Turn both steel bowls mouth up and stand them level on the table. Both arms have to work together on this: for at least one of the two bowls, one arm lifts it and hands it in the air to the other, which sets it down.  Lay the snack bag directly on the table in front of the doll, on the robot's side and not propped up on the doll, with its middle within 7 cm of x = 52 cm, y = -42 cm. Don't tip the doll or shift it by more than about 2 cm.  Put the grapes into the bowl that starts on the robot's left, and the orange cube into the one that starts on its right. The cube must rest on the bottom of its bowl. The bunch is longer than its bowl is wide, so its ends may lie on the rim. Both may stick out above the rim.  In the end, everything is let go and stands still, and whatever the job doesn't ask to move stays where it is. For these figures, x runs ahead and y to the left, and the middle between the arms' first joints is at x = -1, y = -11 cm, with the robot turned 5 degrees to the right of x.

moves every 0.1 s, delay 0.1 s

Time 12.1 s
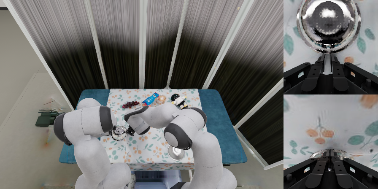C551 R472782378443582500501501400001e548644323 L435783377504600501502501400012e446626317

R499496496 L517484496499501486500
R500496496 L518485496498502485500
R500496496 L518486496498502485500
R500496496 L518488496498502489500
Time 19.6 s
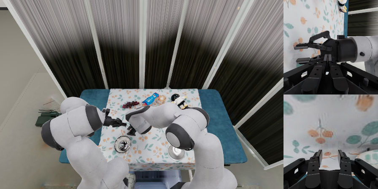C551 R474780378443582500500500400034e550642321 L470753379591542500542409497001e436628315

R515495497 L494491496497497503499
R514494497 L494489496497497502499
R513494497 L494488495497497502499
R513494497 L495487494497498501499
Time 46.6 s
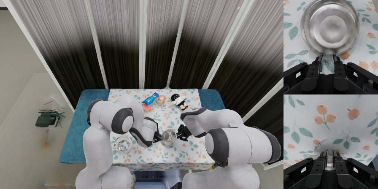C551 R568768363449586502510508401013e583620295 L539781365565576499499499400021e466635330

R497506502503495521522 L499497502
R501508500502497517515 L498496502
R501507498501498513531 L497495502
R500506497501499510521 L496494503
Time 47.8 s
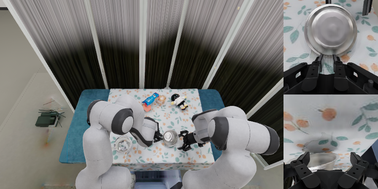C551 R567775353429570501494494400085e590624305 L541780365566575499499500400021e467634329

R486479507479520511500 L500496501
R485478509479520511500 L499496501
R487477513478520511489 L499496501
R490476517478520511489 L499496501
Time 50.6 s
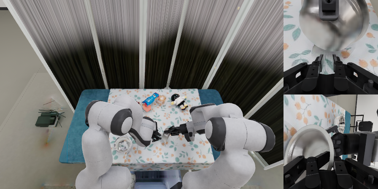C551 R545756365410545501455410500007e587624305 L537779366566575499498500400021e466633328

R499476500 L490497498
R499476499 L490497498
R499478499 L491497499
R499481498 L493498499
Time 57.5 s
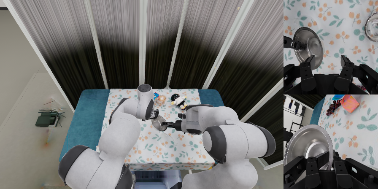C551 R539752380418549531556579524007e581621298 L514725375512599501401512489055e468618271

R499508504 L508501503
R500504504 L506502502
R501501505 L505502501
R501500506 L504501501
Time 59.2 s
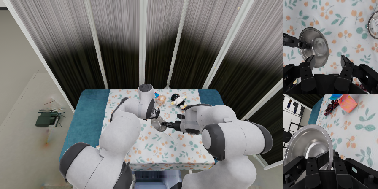C551 R538754381419550532557578524007e581622300 L517725377514599501401514490055e468618273

L502526490501494497500
L500532490501494499500
L499531493501495500500
L498528496501496501500
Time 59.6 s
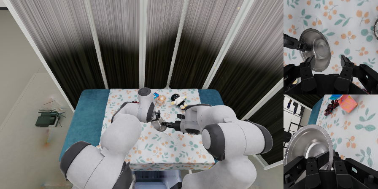C551 R538754381419550532557578524007e581622300 L518731375517599503402517487055e468618274

L499523498500496501500
L498519499500497501500
L498516499500497501500
L497514499500497502500
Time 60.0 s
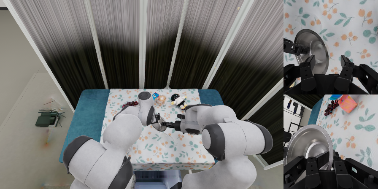C551 R539754381419550532558578524007e581622300 L519737375517598504403517486055e468618278

L497513499501498502500
L497512499501498503500
L496510499501498503500
L496506499501499503460
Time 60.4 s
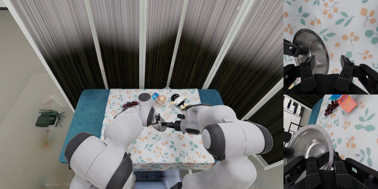C551 R538754381419550532557578524007e581622300 L520740375518598504403518486055e468618281

L495503500501499503460
L494502500501499503460
L494502500501499503460
L494502500501499503467
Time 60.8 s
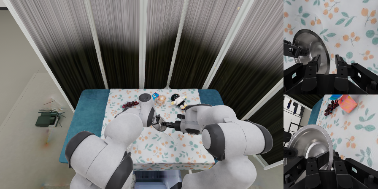C551 R538754381419550532557578524007e581622300 L520740375518598504403518486028e468618281

L494502500501499503477
L494502500501499503487
L495501500501499503493
L495501500501500503493
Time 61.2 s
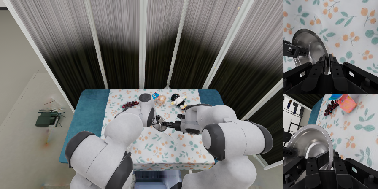C551 R539754381419550532558578524007e582622300 L520741375517598504403517485007e468618281

L495501500501500502493
L495501500
L495501500
L495501500
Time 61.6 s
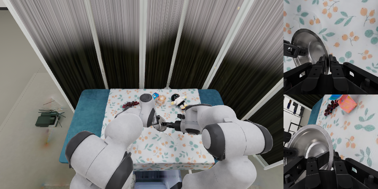C551 R539754381419550532558578524007e582622300 L520741375516599504402516485007e468618281

L495501500
L495501500
L496501500
L496501500
R499499500500500500540 L496501499
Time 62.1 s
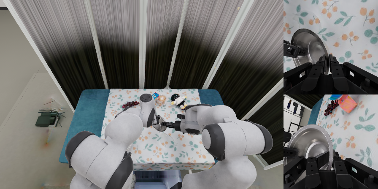C551 R539754381419550532558578524007e582622300 L520741375515599505402516485007e468618281

R500499500500500500540 L496501499
R500499500500500500540 L496501499
R500499500500500500540
R500499500500500500532 L501497500
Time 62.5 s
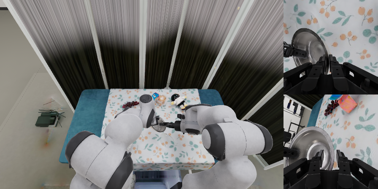C551 R538754381419550532558578524033e581622300 L518742375514599505402515486007e468618281

R500499500500500500523 L502496501
R500499500500500500513 L502496501
L502497501
L502497500
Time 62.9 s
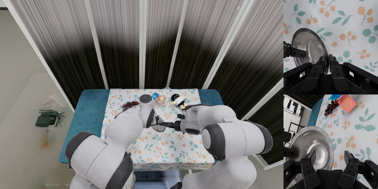C551 R538754381419550532558578524060e581622300 L518741375514599505402515486007e468618281

L502498500
L502498500
L502498500
L502498500
L502498500
L502498500
L502498500
L502498500
R501498498 L502499500
R502496497 L502499499
R508491494 L502499499
R513486491 L502499499
R525479487 L502499499
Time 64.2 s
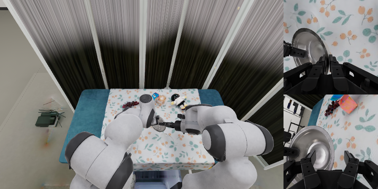C551 R539753380419550532558578524060e582621298 L518741375514599506402515486007e468618281

R534473483 L502499499
R541470484498502501500 L502509503498504495493
R543469485498503501500 L502519506498508492493
R531475501494508501525 L501538514497517485493
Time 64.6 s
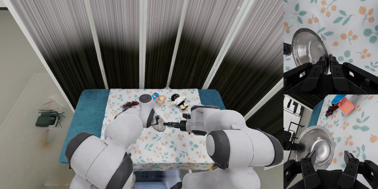C551 R548747377420550532558577525060e582619291 L518741375516599505402517486007e468618282

R518482517491513501525 L501555522497523479493
R500491541487519501522 L502568527496528475493
R489500560485524501513 L503576531496530474493
R479506575483527500500 L505575531497527476493
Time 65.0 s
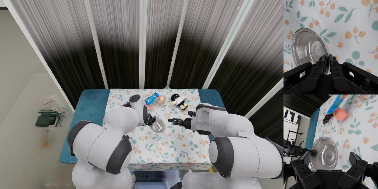C551 R554741382424551540559580511083e582618285 L517752378535594497406535505007e465620296

R474511582481529501500 L507571530498523479493
R474516585480530501500 L510559524499516484493e427556597
R476519588480531502500 L513547520501511487493e433553577
R478522589481530502500 L515535517501507489493
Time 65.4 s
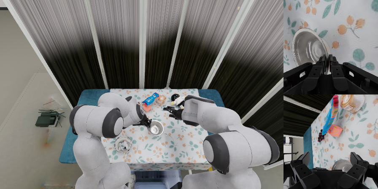C551 R547740402437559551558579481085e579620292 L515770384546588485415548520007e454629322

R479524590481530502500 L515528510501504492493
R477532585484526502500 L514522505502503495493
R475540580487522501500 L511518502502503498493e478525522
R477545565491515501500 L508515501503503499493e477522518
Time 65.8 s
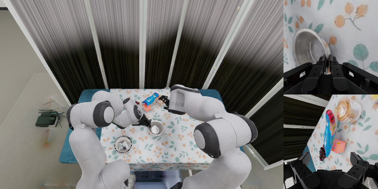C551 R539742424450566556548575455085e575626308 L517777387552584483419554522007e444638333

R481547553494509500500 L506513501502502499493
R491538537496506500500 L505512500
R498526526498505499500 L505511500
R502515518499504499500 L505511500
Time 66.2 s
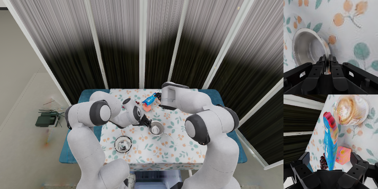C551 R533751435453569555544573447085e572635321 L518778387552584483419554524007e440640335

R503508513499504499500 L505511499
R502506511499503499500 L505511499
R502507509499503499500 L505511499
R502508508499503499500 L505511499
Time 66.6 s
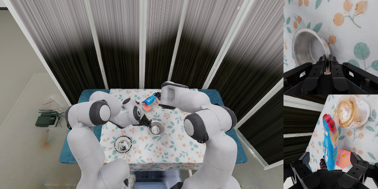C551 R533752437454569556544573447085e572636324 L518778387552584483420554524007e440640335

R502509507498503499500 L505511499
R502509507498503499500 L504510498
R501509507498503500500 L504509498
R501509507 L503508498
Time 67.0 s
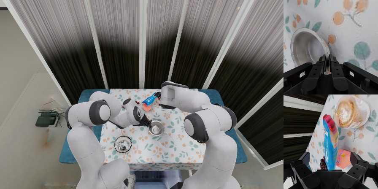C551 R533752438454569556544572447085e572636324 L518779387552584484419554524007e440641336

R501509507 L503508498
R501509507 L503507498
R501509507 L503507498
R501508506 L503507498
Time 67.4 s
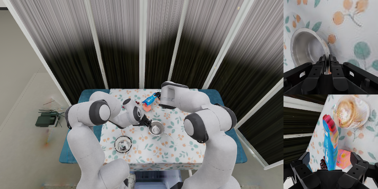C551 R533752438454569556543572446085e572637324 L518779388552584484420554524007e440641336

R501507505 L503507498
R500504503 L503507498
R500502502 L503507497
L503507497
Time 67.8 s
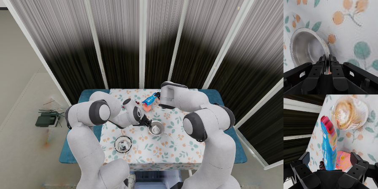C551 R533754439455570556542572445085e572638325 L518779388552584484419554525007e439641336

L503507497
L503507497
L503507497
R497505506500498498500 L503507497500501499540
R494510511500497498500 L503507497500501499540
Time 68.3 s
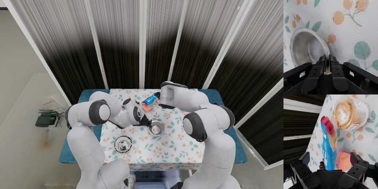C551 R533754439455570556543572445085e571639326 L518779388552584484420554525008e439642336

R489516517499496498500 L502504497500501499540
R487522521499496498500 L501499498500500499540e483508502
R487524521 L497490500500500500533e479503495
R488524520 L494482501500500500524
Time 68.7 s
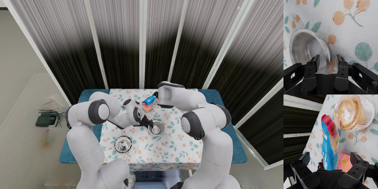C551 R530758443455571554546570446085e570642329 L519780387552584484420554525041e437643337

R489522519 L486472501500500499515
R490520518 L480465500499501500506
R493516515 L474464503498497502500e485479470
R495512512 L470466506497494505500e491477469
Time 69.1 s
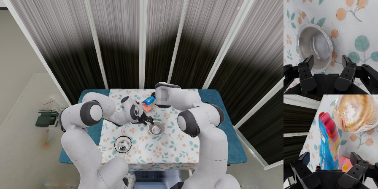C551 R527764447454571553547570446085e568648334 L517772391555582486421556523060e431642333

R498507509500500499460 L472476512494485507525
R500503506500500499460 L475485517492479509525
R501500504500500499460 L479491521490473510522
R502499502501500500460 L481492526490470510513
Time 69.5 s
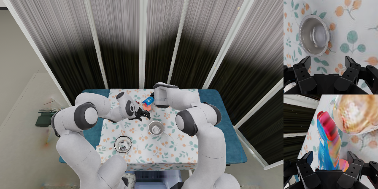C551 R525767449455572553547570446067e567651337 L509765398553584492416554507077e429638328

R502499502501500500460 L482493531490466511500
R502500501500500500460 L483492533490464511500
R502500501500500500460 L484491534490462511500
R503502499500500500465 L484490535490461512500
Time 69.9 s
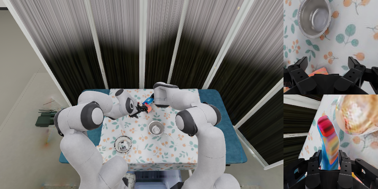C551 R525766450455572553547570446035e567652337 L503764407547588499415545471085e435635327

R503501500500500500465 L483489536491460512500
R503500500500500500465 L483488536491459512500
R503499500 L483488537491459512500
R503498501 L482488537491459512500
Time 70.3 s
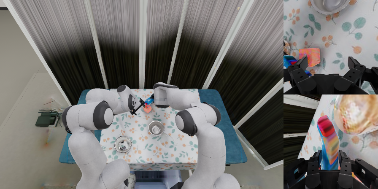C551 R525767450455572553547570446035e567652337 L498763418536593507432531434085e445634328

R503498501 L483488537491460511500
R503498501 L483487536490460511500
R503498501 L483487536490461510500
R503498501 L483487538490462510500
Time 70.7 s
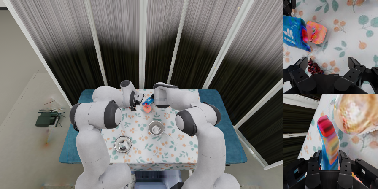C551 R525767450455572553547570446035e567652337 L492761428522597510463518409085e453634331

R502498500 L484489539490463510500
L484491541490464509500
R499498499 L485493542491466509500
R498498498 L486493542491467509500
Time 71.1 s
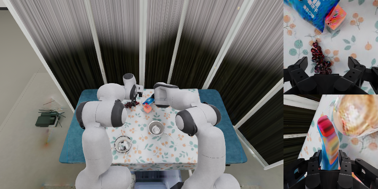C551 R526767450455572553547570446035e567652337 L486759438510599507500507400085e457638334

R497498498 L489493537493473508500
R497498498500500501490 L492493533494479506500
R497498498 L497493523496487504500
R498498498 L500493515498493503500
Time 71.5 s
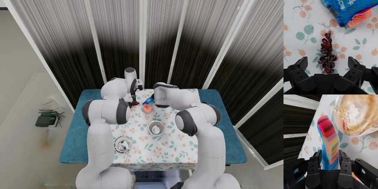C551 R526767450455572553547570446035e567652337 L482758447503600501527501404085e460644340

R498498499 L502493509499497503500
R498498499 L502492504
R498498499 L503491503
R498498499 L502490502
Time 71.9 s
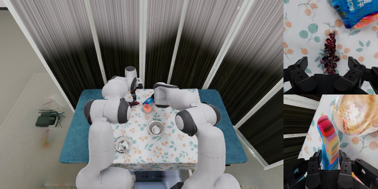C551 R525767450455572553547570446035e567652337 L482759449502600501531500405085e461646343

R499498499 L502490502
R499498499 L501490502
R499498499 L501491502
R499498499 L501491502
R499498499 L502491502
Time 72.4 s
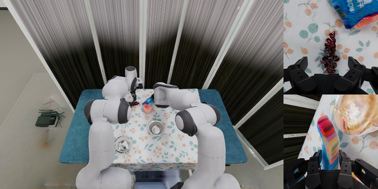C551 R525767450455572553547570446035e567652337 L482759450501600500532500405085e461646343

R500498499 L502493501
R500498499 L501494501
R500498499 L501494501
R500498499 L501494501
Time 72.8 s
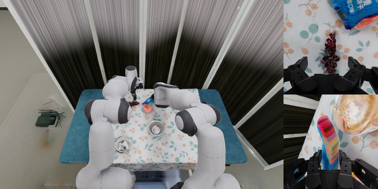C551 R525767450455572553546570445035e567652337 L482758450501600500531500405085e461646343

R500498499 L501494501
R500498499 L501494501
R500498499 L501494501
R500498499 L501496500
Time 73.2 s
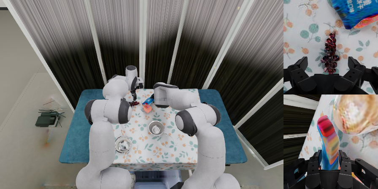C551 R525767450455572553546570445035e567652337 L482757450500600500531500405085e462646343

R499498499 L500498500
hold
hold
hold
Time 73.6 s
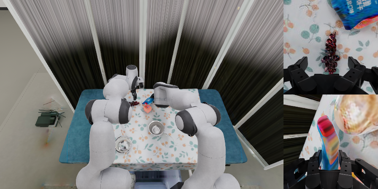C551 R525767450455571553546570445035e567652337 L482757450500600500531500405085e462646342

hold
hold
R502494497 L500500498
R503487496 L500499497499500499500
R504474494 L500499497
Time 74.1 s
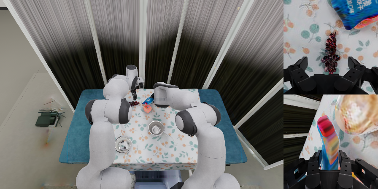C551 R525766450455571554546570446035e567651336 L482757450500600500531500405085e462646342

R506463491 L500499497
R512460485499497501490 L500499498
R518460479499495501490 L501499498
R529472472498491502490 L501499498
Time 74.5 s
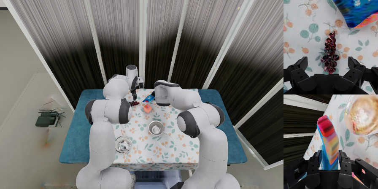C551 R526756450454570554547572448035e568646332 L482757450499600499531500405085e462646342

R539483467498489502490 L501499498
R543492466498487502490 L501499498
R545497465499485502490 L500499498
R543499465499484501490 L500499498
